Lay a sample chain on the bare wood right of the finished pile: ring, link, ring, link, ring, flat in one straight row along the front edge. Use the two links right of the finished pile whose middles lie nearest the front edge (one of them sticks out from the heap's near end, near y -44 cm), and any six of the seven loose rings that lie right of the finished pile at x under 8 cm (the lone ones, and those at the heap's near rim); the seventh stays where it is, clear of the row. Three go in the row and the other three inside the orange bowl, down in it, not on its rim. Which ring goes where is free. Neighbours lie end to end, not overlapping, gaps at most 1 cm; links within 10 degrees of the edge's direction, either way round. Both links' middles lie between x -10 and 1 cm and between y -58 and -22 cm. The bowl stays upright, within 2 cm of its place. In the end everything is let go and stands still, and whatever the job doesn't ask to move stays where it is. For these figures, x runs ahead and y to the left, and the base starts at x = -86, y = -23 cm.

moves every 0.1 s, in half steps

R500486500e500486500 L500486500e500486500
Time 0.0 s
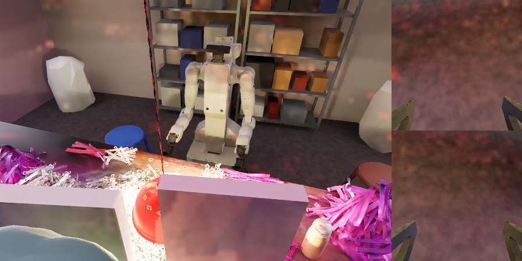C535 R440811576472561426404487526089e488782720 L575812537485561422406515529089e612781684 E500529

R499474502e499472502 L502476501e500472500
R499462502e499460502 L502464501e500460500
R499458502e499456502 L502458501e500456500
R499456502e501454502 L501456502e500454500
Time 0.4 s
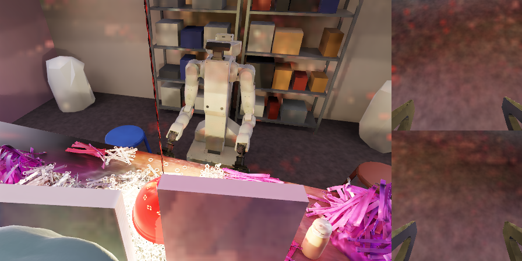C535 R440806576472561426404487526089e488776720 L575806537485561422406515529089e612776684 E500529

R499456502e501454502 L500456500e500454500
R501456502e500454500 L502456499e500454500
R500456500e498456501 L502456499e500456500
R500456500e500456500 L500456500e500456500
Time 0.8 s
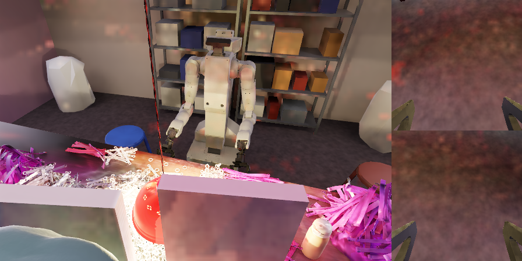C535 R440799576472561426404487526089e488769720 L575799537485561422406515529089e612769684 E500529

R500456500e500454500 L501456502e500454500
R501456502e501454502 L501456502e500454500
R499456502e501454502 L500456500e500454500
R498456501e500456500 L502454499e500456500
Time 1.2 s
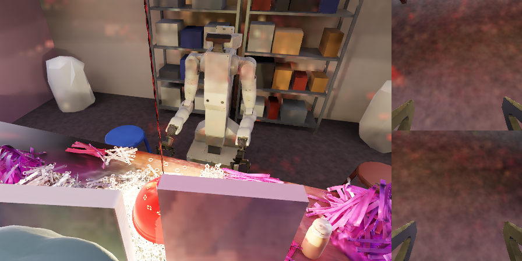C535 R440792576472561426404487526089e488762720 L575792537485561422406515529089e612762684 E500529

R500454500e500456500 L502454499e500456500
R500456500e500454500 L500456500e500454500
R501456502e500454500 L500456500e500454500
R500454500e498454501 L500454500e500454500
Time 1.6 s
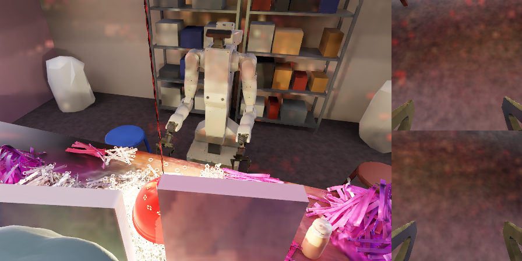C535 R440785576472561426404487526089e488755720 L575785537485561422406515529089e612755684 E500529

R500456500e498454501 L501454502e500454500
R500456500e500454500 L501456502e500454500
R499456502e501456502 L502456499e500456500
R499456502e500456500 L502456499e500456500
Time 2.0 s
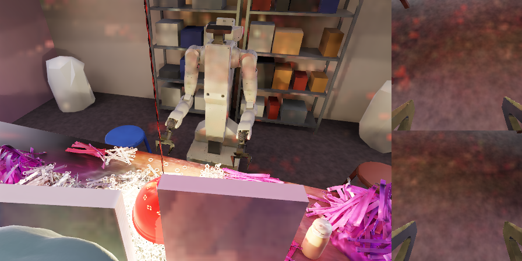C535 R440778576472561426404487526089e488748720 L575778537485561422406515529089e612748684 E500529

R500456500e500456500 L500456500e500456500
R500456500e500454500 L501456502e500454500
R500456500e500454500 L502456499e500454500
R501456502e501454502 L502456499e500454500
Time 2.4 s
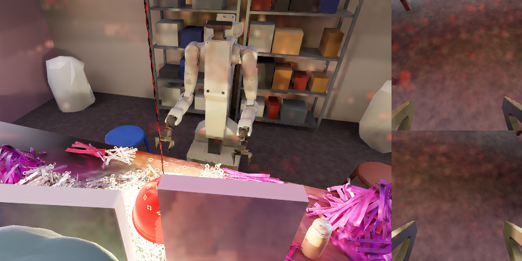C535 R440771576472561426404487526089e488742720 L575771537485561422406515529089e612741684 E500529

R501456502e501454502 L500456500e500454500
R500456500e500454500 L501456502e500454500
R500454500e500454500 L501456502e500454500
R498456501e498454501 L500454500e500456500
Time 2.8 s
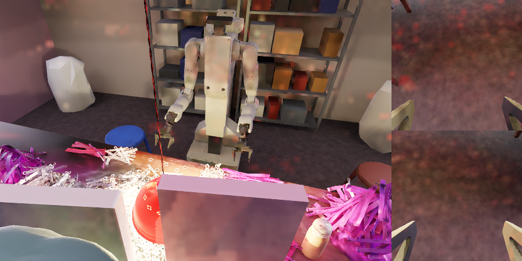C535 R440764576472561426404487526089e488734720 L575764537485561422406515529089e612734684 E500529

R499456502e498456501 L502454499e500456500
R498456501e500456500 L502456499e500456500
R500456500e500454500 L501456502e500454500
R500456500e500454500 L500456500e500454500
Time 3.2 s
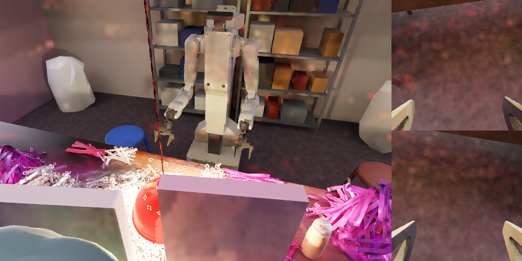C535 R440757576472561426404487526089e488728720 L575757537485561422406515529089e612727684 E500529

R501456502e501454502 L500456500e500454500
R501456502e501454502 L502454499e500454500
R501456502e500454500 L502454499e500454500
R500456500e500456500 L501456502e500456500
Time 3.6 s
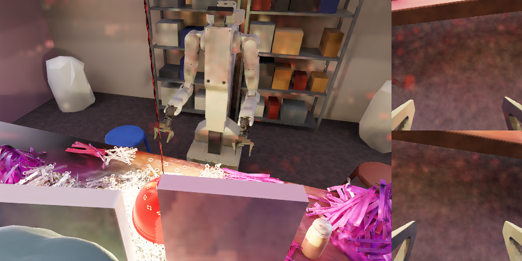C535 R440750576472561426404487526089e488720720 L575750537485561422406515529089e612720684 E500529

R500456500e500456500 L501456502e500456500
R500454500e498456501 L502456499e502456499
R500454500e500454500 L502456499e500454500
R498456501e500454500 L500456500e500454500
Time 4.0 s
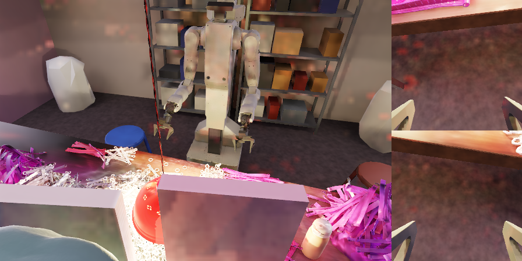C535 R440743576472561426404487526089e488714720 L575743537485561422406515529089e612713684 E500529

R498456501e500454500 L501456502e500454500
R500454500e500454500 L500454500e500454500
R500456500e500454500 L500456500e500454500
R500456500e500454500 L502454499e500454500
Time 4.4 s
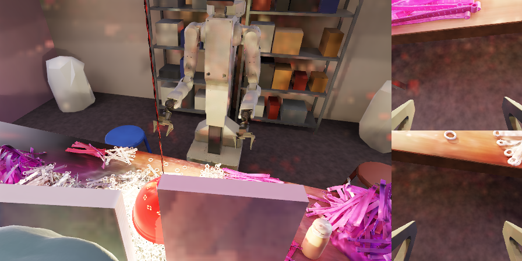C535 R440736576472561426404487526089e488706720 L575736537485561422406515529089e612706684 E500529

R501456502e500456500 L501456502e500456500
R501456502e500456500 L500456500e500456500
R500468500e498468501 L500468500e500468500
R498482501e498480501 L502482499e500480500
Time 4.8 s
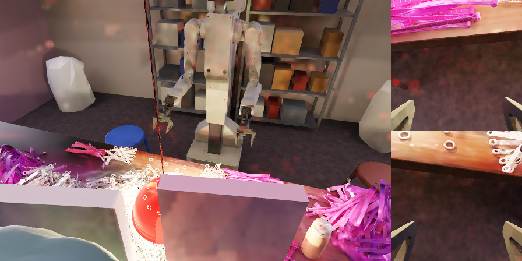C535 R440730576472561426404487526089e488701720 L575730537485561422406515529089e612701684 E500529

R498492501e500490500 L502492499e500490500
Re500494500 Le500494500
Re500494500 Le500494500
Re500494500 Le501496502
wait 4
R503494510502496501460 L506510515502500499500
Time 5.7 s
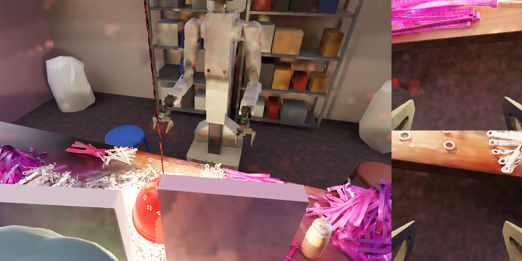C535 R440729577472561426404487525082e487700721 L575730537485561422406515529089e612700685 E500529

R505492519507490502460 L511524530506500498500
R503488532512484505467 L519544551510500497500
R502488543514480506487 L525560566512500497500
R502484551517476510500 L533572578513500496500
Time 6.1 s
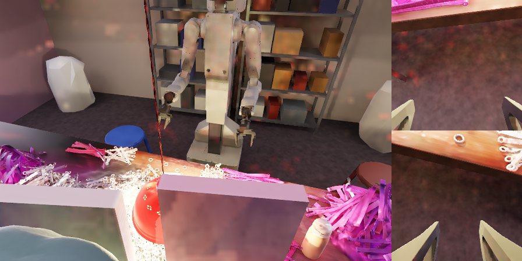C535 R442727582479566428402483513042e479699727 L578738546486566426406514530089e614700692 E500529

R503482555518474512500 L537578587515500496500
R504478563520470511500 L541586599517500495500
R503476568522468512500 L542590604517500495500
R505474576525464514500 L544598612519500495500
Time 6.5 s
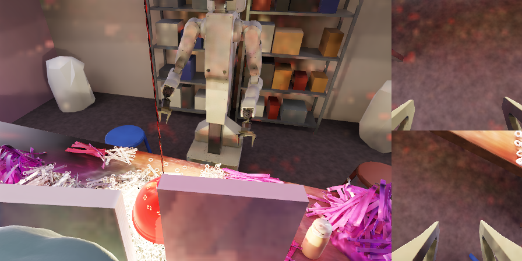C535 R445723593489574434403478491042e462692736 L585754564489574434406514532089e619698704 E500529

R509470581527460513500e364426555 L548604617521500494500
R511468590531454514500e360394555 L550608623521500494500
R512464601536450517500e374392553 L553614628523500493500
R515460610538446518500e424424549 L554612632525500493500
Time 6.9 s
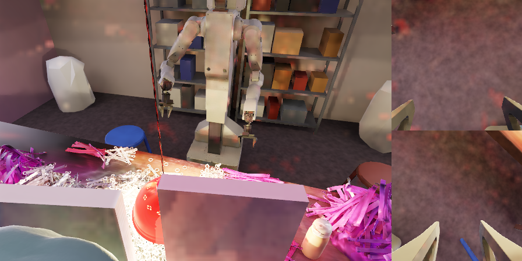C535 R448718606499584445410475464042e444680744 L595776587492583445407514534089e623692716 E500529

R511460611538446518500e419430544 L554604630523500493500e521478552
R519468609536448517500e406426535 L551608627521500494500
R518470607535448515500e385404527 L552618631523500493500
R510470601534450517500e382394515 L551614627523500493500
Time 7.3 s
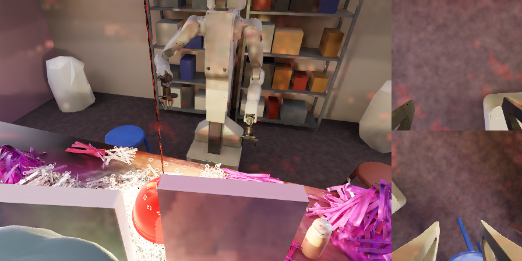C535 R451713622505593463426479436042e431668749 L605796611496590457407513535089e625688724 E500529

R510466599534448517500e385388506 L550610623521500494500
R512468599534450515500e396390501 L545602614519500495500
R511468597534450515500e405394496 L542598611519500495500
R509470591530454516500e421404491 L539590599517500495500
